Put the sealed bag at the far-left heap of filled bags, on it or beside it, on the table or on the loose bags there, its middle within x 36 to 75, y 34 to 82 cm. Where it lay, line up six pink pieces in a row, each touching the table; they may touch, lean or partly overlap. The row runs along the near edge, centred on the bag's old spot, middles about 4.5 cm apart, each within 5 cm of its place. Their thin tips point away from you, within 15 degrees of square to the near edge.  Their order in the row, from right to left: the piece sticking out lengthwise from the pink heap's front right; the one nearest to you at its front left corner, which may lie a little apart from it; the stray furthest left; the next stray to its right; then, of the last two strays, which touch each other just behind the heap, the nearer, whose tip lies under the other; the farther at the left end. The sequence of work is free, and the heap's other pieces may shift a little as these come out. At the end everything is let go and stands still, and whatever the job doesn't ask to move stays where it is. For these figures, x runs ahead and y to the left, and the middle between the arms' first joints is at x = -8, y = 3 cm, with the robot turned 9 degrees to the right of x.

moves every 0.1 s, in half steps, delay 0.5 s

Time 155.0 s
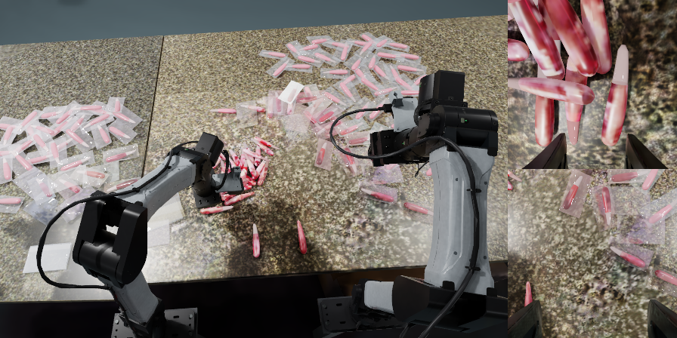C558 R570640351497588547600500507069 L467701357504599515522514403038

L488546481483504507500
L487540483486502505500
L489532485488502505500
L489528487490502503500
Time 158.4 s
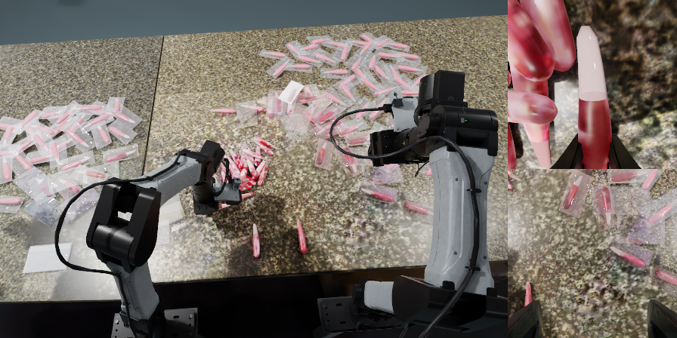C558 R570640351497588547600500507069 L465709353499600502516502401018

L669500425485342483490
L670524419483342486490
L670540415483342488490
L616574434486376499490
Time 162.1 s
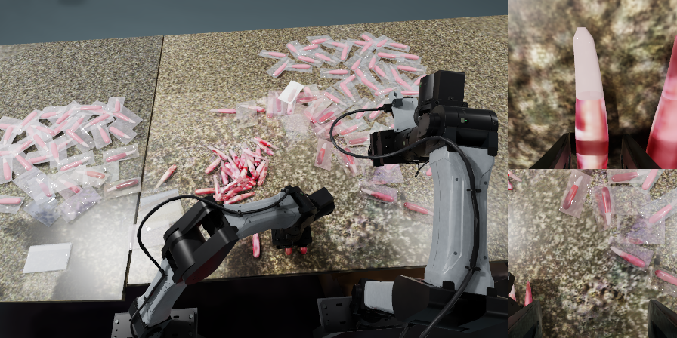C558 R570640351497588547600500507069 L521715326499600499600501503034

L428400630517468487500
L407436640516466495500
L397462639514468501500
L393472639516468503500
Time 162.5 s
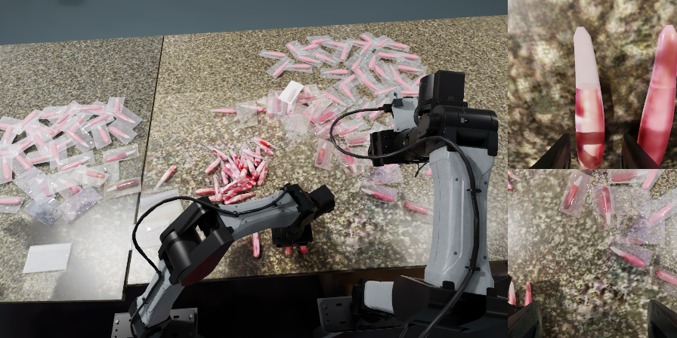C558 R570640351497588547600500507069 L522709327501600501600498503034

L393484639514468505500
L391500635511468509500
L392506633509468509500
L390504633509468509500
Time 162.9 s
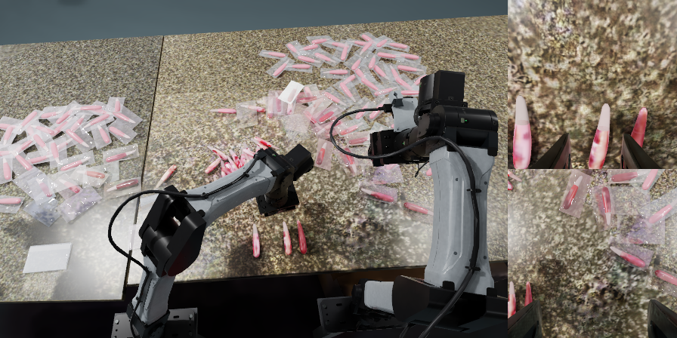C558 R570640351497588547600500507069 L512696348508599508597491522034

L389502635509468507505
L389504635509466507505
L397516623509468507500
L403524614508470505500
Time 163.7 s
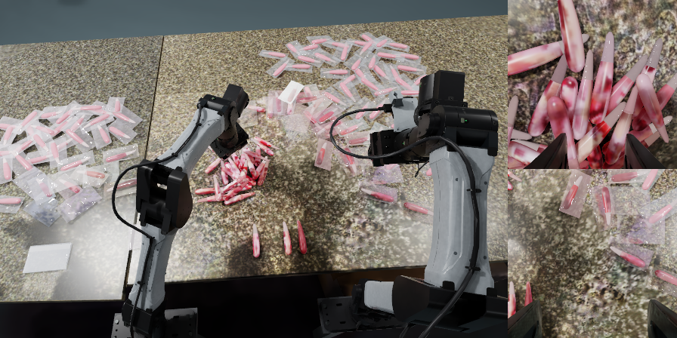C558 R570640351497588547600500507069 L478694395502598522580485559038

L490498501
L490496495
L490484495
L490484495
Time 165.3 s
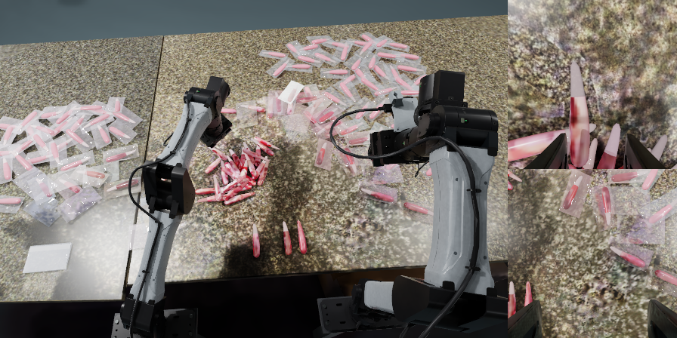C558 R570640351497588547600500507069 L467700409496597524572486568038

L491600489479498506500
L491606487477498506500
L491598485480498504500
L493574491486500503500
L493560491488500503500
L493558489488500503500
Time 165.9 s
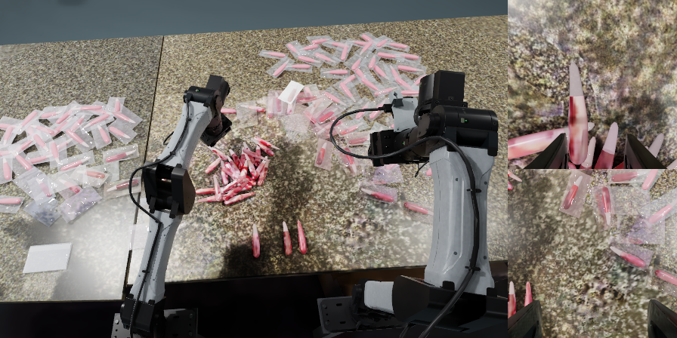C558 R570640351497588547600500507069 L467700409496597524572486568038

L493556491488500503500
L493558489488500503500
L493556491488500503500
L493556489488500503500
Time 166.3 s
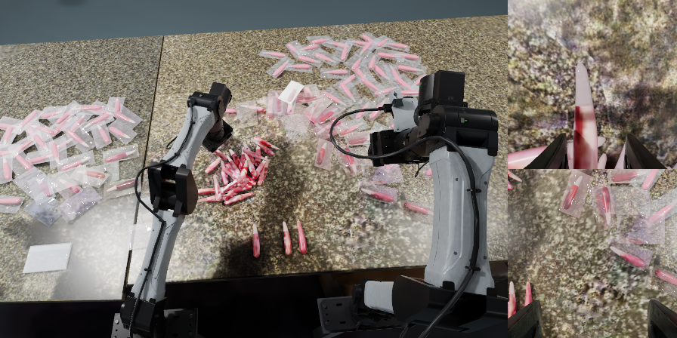C558 R570640351497588547600500507069 L466707408495598519572491569038

L493550491490500503500
L495530493494500501500
L498514498
L500506498
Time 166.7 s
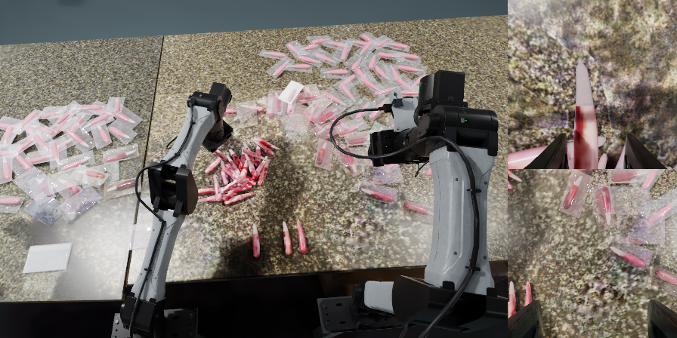C558 R570640351497588547600500507069 L466707408495598518572491569038

L500500498
hold
hold
L500496500
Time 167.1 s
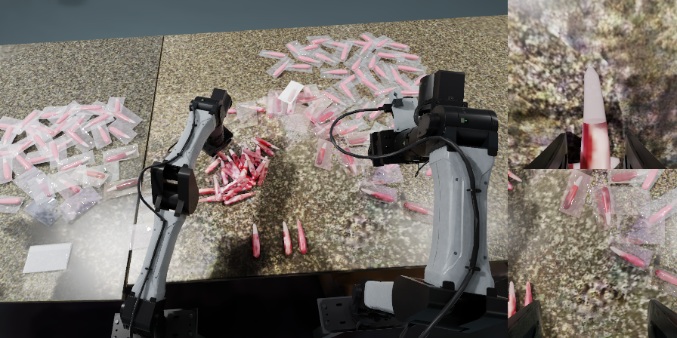C558 R570640351497588547600500507069 L465714407493599514571495570038

hold
L500496500500500500470
L500496500500500500470
L500496500500500500486
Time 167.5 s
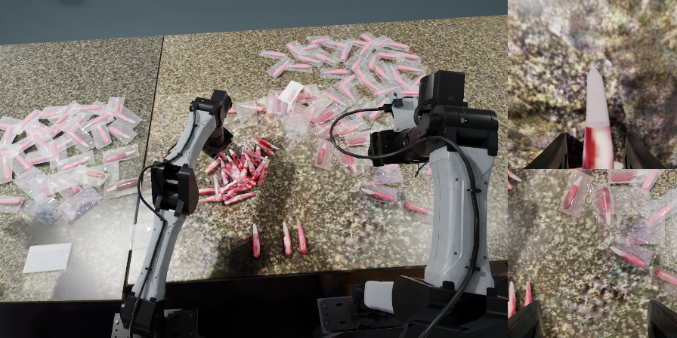C558 R570640351497588547600500507069 L465714407493599513571496570038

L502496502500500500492
L502496502502500498492
L501498506502500498492
L502474502504500498490
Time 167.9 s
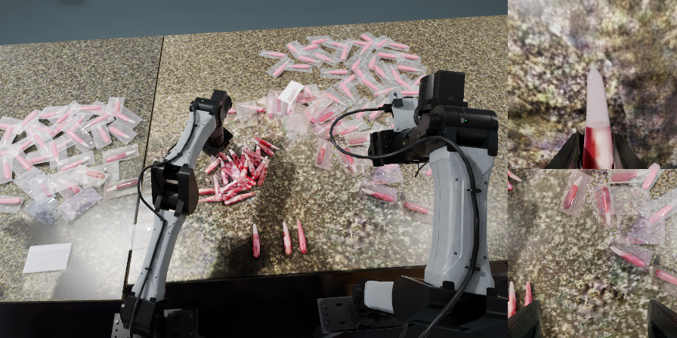C558 R570640351497588547600500507069 L465714407493599513571496570020

L500500500500500500490
L500500500
hold
hold
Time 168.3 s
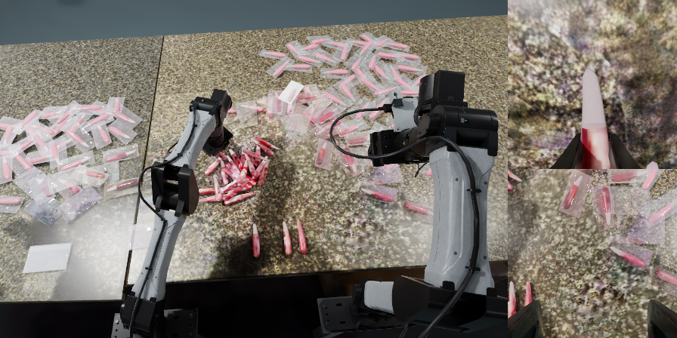C558 R570640351497588547600500507069 L465714407493599514571495570018

hold
hold
hold
hold
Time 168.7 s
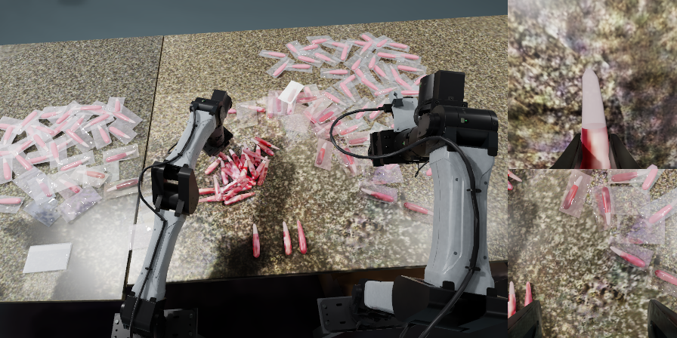C558 R570640351497588547600500507069 L465715407493599514571495570018

hold
hold
L500486500502500500490
L502472504504500498490
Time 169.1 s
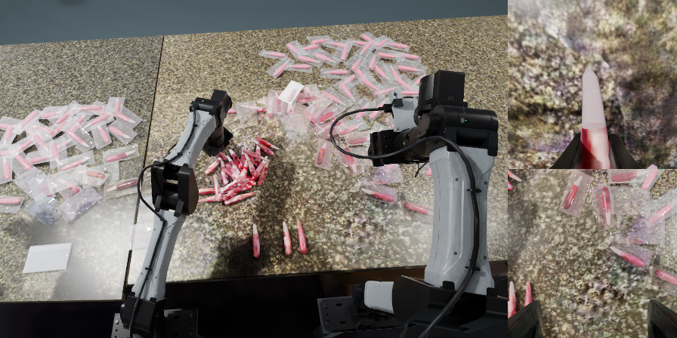C558 R570640351497588547600500507069 L465715407493599514571495570018

L503442506510500497490
L505412512516502495490
L514382477520514496490
L523354442525524494490
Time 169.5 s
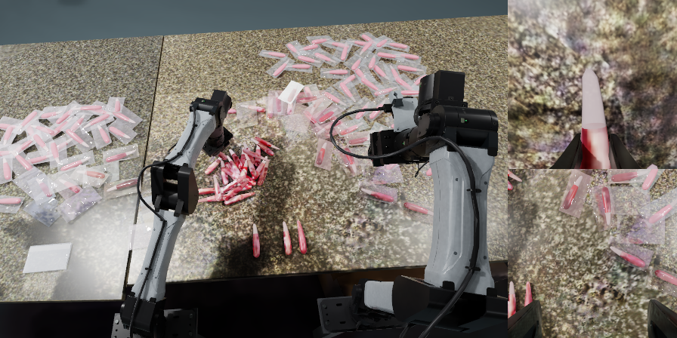C558 R570640351497588547600500507069 L465715407493599514571495570018

L534364393526538496490
L546394366526548496490
L550444342518554502490
L547476338514556505490
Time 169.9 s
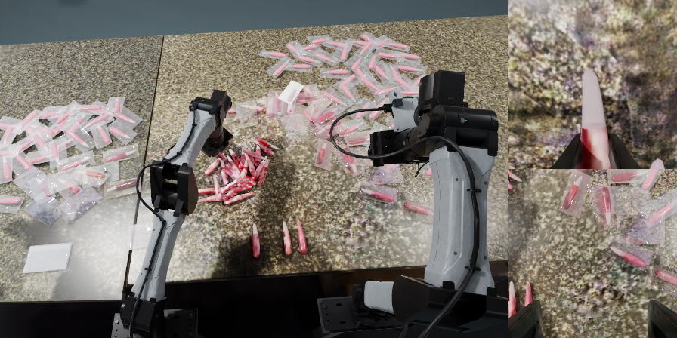C558 R570640351497588547600500507069 L465713406493599513572496570018

L542484341514554505490
L540476347518554506490
L540474351520552506490
L537480355522550506490
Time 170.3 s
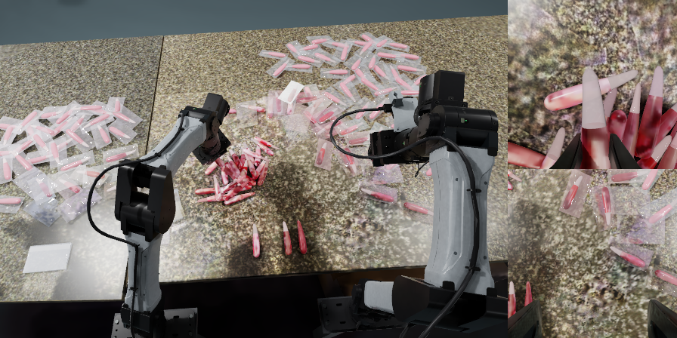C558 R570640351497588547600500507069 L467697387498597525582487556018

L528512368517542510490
L519540381513536513490
L503566424501522516490
L489578461492508519490
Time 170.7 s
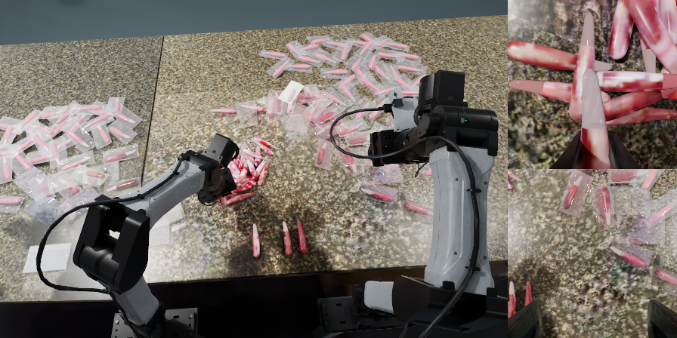C558 R570640351497588547600500507069 L473698357503596529595488530018

L491558491493500515490
L492546495493498515490
L502518502497500506490
L509504509
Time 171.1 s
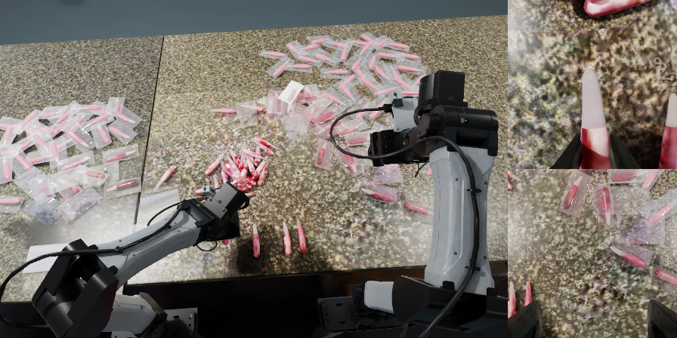C558 R570640351497588547600500507069 L477703333506595532600492504018

L511498509
L509498509
L509498509
L509498507
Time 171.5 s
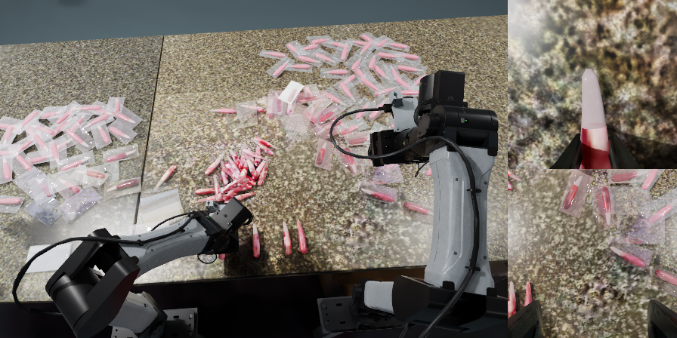C558 R570640351497588547600500507069 L474714328498597526600502503018

L509496507
L509494507
L509494507
L509494507
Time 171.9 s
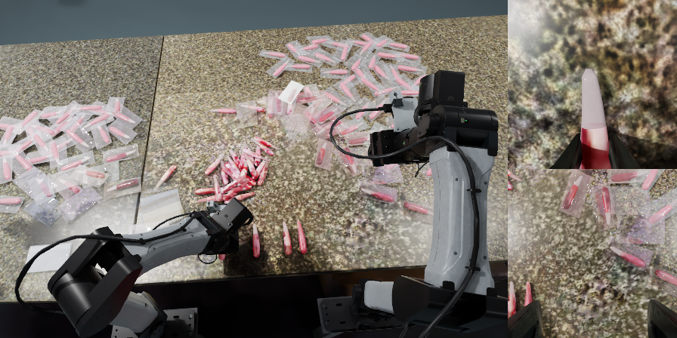C558 R570640351497588547600500507069 L474714328498597526600502503018

L507494507
L505494507
L504496504
hold
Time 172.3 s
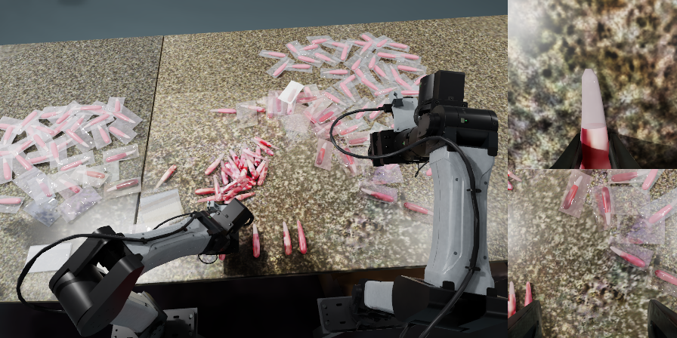C558 R570640351497588547600500507069 L474715328497597526600502502018

hold
hold
L504490504504500498518
L505482507507500495518
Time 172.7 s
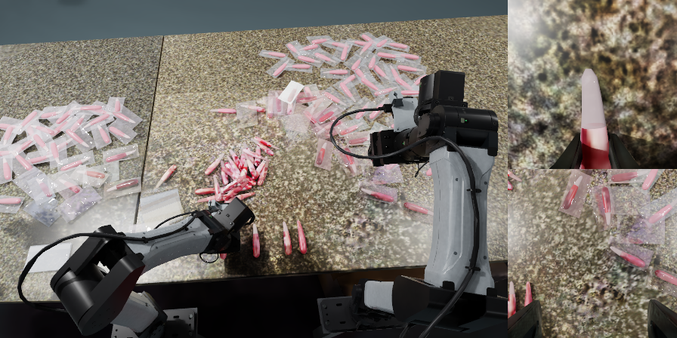C558 R570640351497588547600500507069 L475714329498596526600502502018

L509470509509500493512
L511462511511500489500
L516428520518500484500
L518404526522502480500
L506394565517514485500
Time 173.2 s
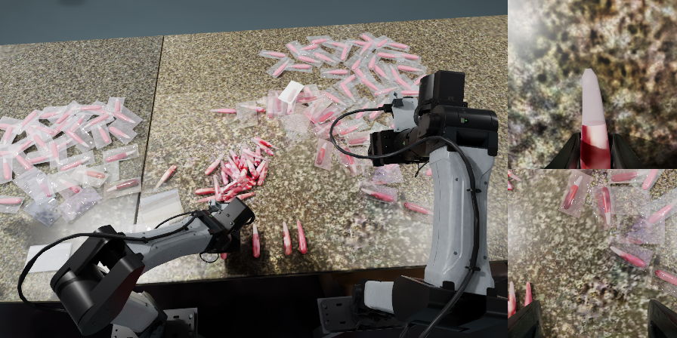C558 R570640351497588547600500507069 L475714329498596527600502503028

L493398600508528497500
L476434628497544512500
L474470634486560519500
L468502634478570524500
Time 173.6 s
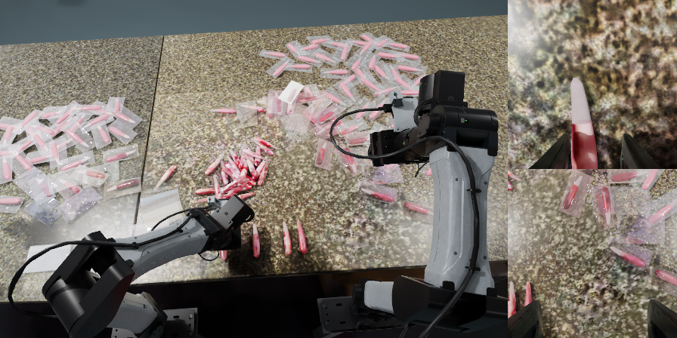C558 R570640351497588547600500507069 L477708331503595532600496503034

L468508634476574522500
L471508640478576518500
L471510642479576514500
L472522630479572510505
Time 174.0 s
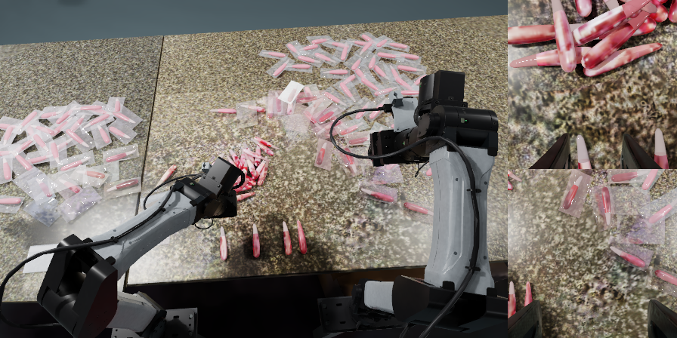C558 R570640351497588547600500507069 L475692350506592538600495496034

L473534618481568508505
L485540579486552503500
L494544546490540499500
L501528512490526497500
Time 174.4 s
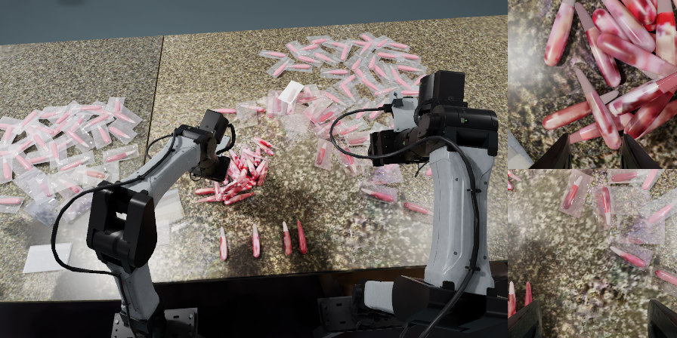C558 R570640351497588547600500507069 L468692375501597522595507469034

L502512500492516495500
L502506496495510493500
L503506494495506493500
L501508494495506493500
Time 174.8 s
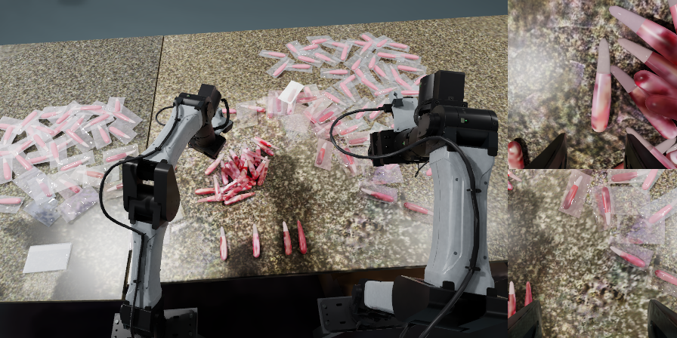C558 R570640351497588547600500507069 L464698394498599513582509444039

L501508494495504493500
L501508494495504493500
L501508494496502496500
L500506496
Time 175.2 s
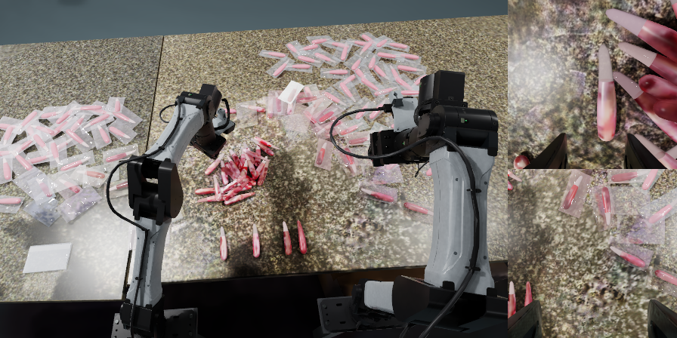C558 R570640351497588547600500507069 L464699396498599512578509438039

L500506496
L498506496
L498506496
L498506496
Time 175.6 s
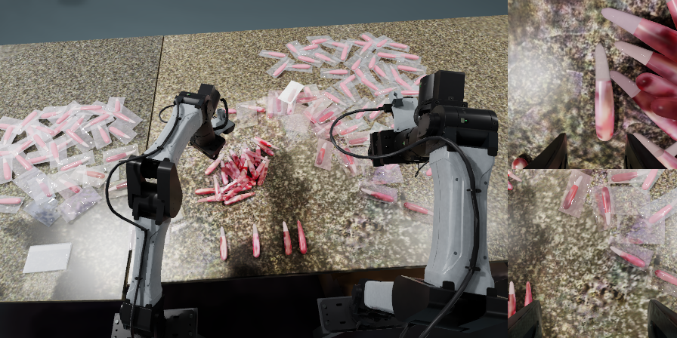C558 R570640351497588547600500507069 L464699396501599511577506437039

hold
hold
hold
L500496502
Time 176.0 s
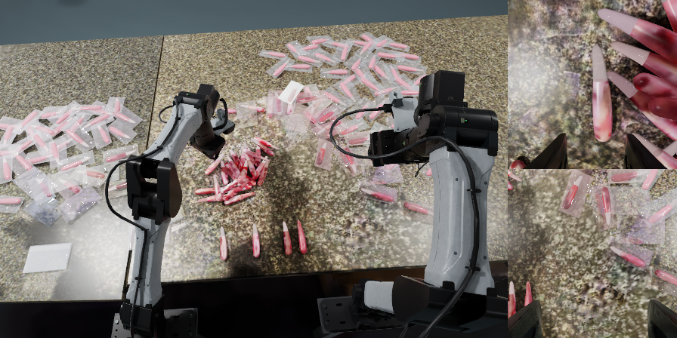C558 R570640351497588547600500507069 L464700395502599510577505436039

L500496502
L500496502
L500496502
L500496502
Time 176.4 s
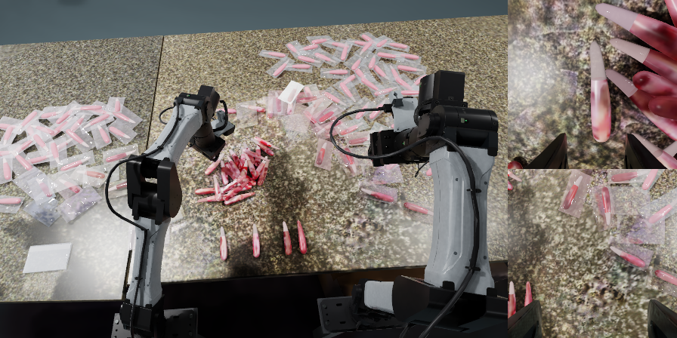C558 R570640351497588547600500507069 L464701395501600509577505436039

L500496502
hold
L496522496494492501500
L495546488488484503500
L493568483484482503500
L492582479480482504500
L492572479482486504500
L493556483486490505500
L495538488492494503500
L495528491494496501500
L495524491494496501500
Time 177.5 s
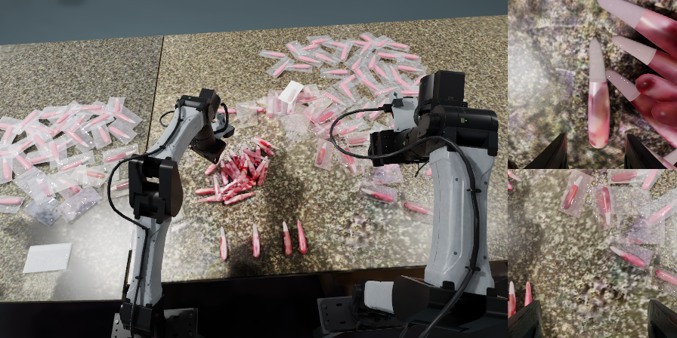C558 R570640351497588547600500507069 L464705394501600506580503440039

L495520491494498501500
L497520492494498501500
L497520492494498501500
L497518492494498501500
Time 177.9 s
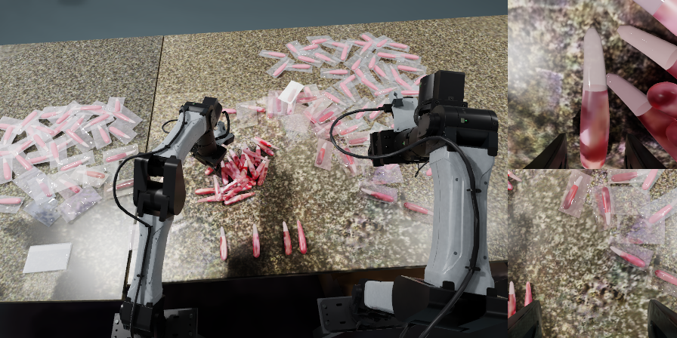C558 R570640351497588547600500507069 L463712392499600500582501443039

L497518494
L497514494
L498508496
hold
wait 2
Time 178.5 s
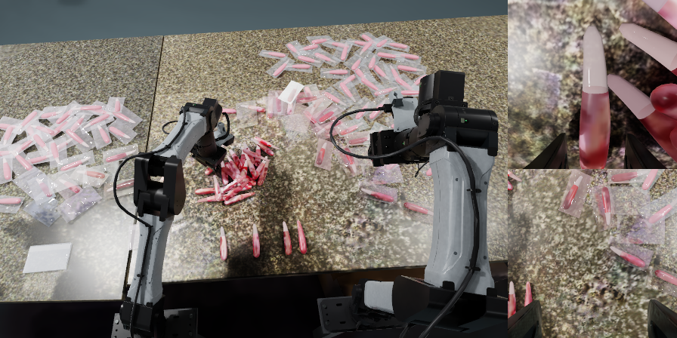C558 R570640351497588547600500507069 L463713392499600499582500443039

L500498500500498500470
L500498500500500500470
L500498500502500500486
L500500500502500500492
L498498498500500500492
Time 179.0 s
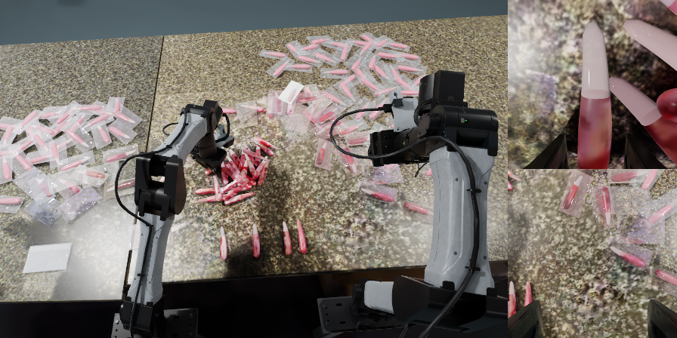C558 R570640351497588547600500507069 L463715392499600498582500443039

L498500498500500500492
L500474504506500499490
L501448508512500499490
L510402497516496495490
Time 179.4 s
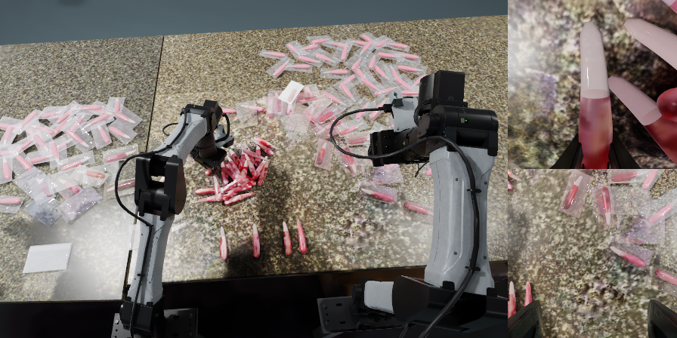C558 R570640351497588547600500507069 L463715391499600498583500444018

L521356490523490494490
L543352446525478490490
L563372403525466488490
L580420365515460487490
L584454351507454485490
L578474348503450484490
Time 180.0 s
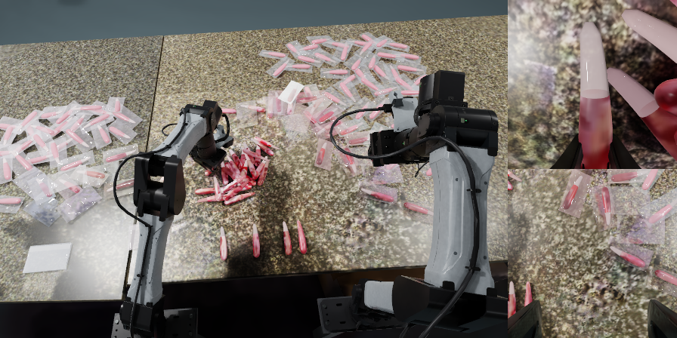C558 R570640351497588547600500507069 L462712390499600498584500445018

L574476350503446484490
L576476352503446484490
L576480352504444482490
L563510363501446486490
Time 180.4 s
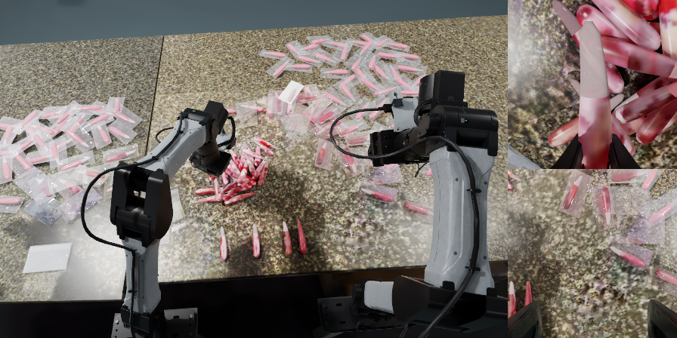C558 R570640351497588547600500507069 L470697373502600506590501457018

L551536374497448492490
L522564416490460501490
L500578452487472511490
L494562481489484511490
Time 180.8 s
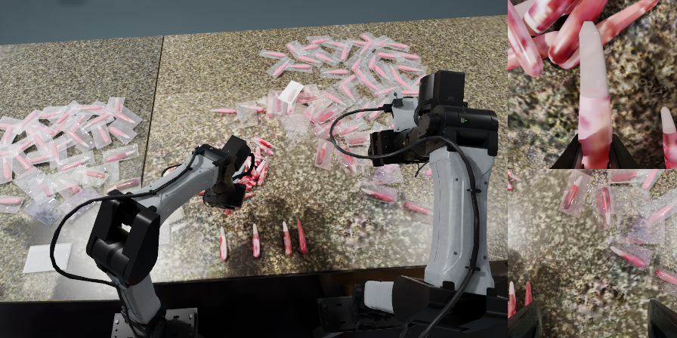C558 R570640351497588547600500507069 L481698346504600506597497478018

L491550487489492511490
L499522494495498506490
L506506501
L508500503
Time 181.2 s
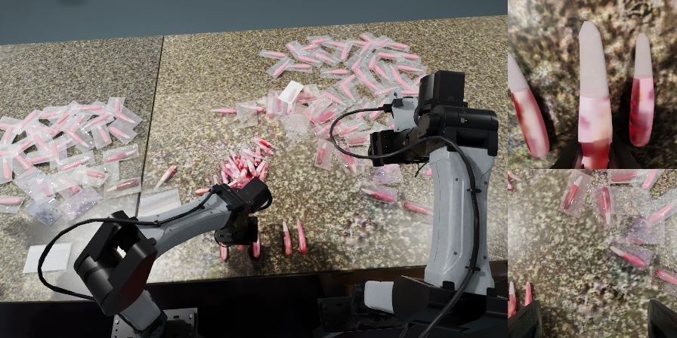C558 R570640351497588547600500507069 L488706326504600503600496497018

L508500503
L508498503
L508498503
L506498503
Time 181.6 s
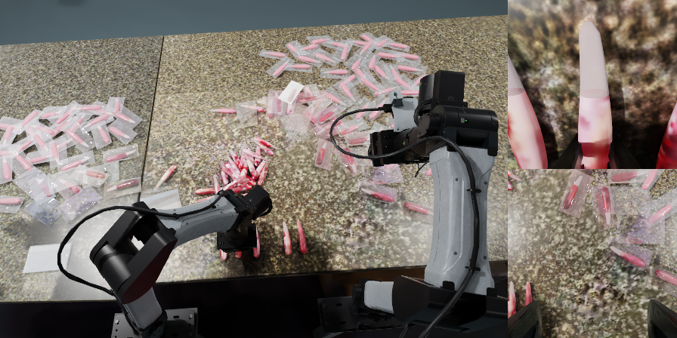C558 R570640351497588547600500507069 L485714324498600497600502503018

L506498503
L506498503
L506498503
L504498502
L504498502
L504496502
L504496502
L504498504
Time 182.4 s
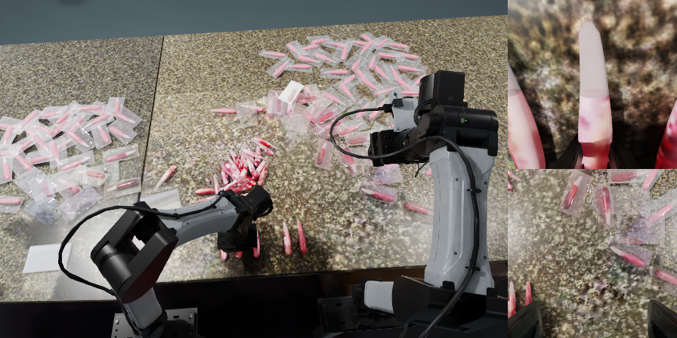C558 R570640351497588547600500507069 L486714324498600497600502503018

L502498502
L502498502
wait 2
L504490504504500496518
L505482507507500495518
L507472509509500491513
L509460511511500489500
L512422521518500482500
L513390529522502476500
L478382564524512482500
